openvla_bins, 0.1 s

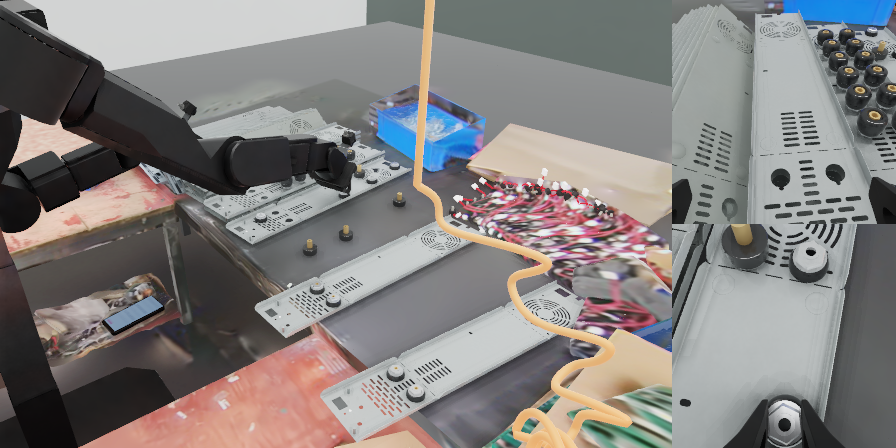R 21 -89 1450, 33 42 84, 84 28 -47, 18. L -310 -189 1466, 72 3 69, 63 38 -67, 99. Camera 687, -1 -86 -50

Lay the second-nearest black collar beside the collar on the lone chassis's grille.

127 128 128 128 128 128 0 128 128 128 128 128 128 253
